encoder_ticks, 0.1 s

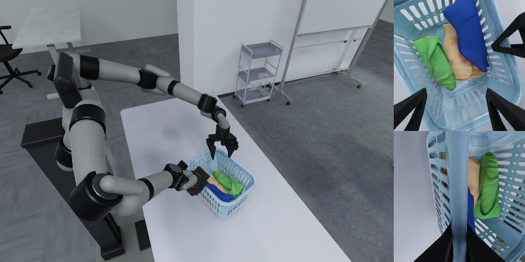R joints -57 85 -85 -127 -18 18 -22, 371 -239 169, 48 16 -86, 81 28 50, 11. L joints -70 -7 -61 -63 12 47 -69, 473 -179 252, -16 -36 -92, -99 11 12, 71. Camera 151 -717 974, 27 68 -68, 93 -36 1
1400,3010,1078,607,1843,2253,1799,11,1256,1966,1354,1336,2184,2584,1266,71

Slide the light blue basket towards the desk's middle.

1434,2961,1072,631,1826,2279,1816,0,1247,1929,1375,1408,2185,2645,1244,72
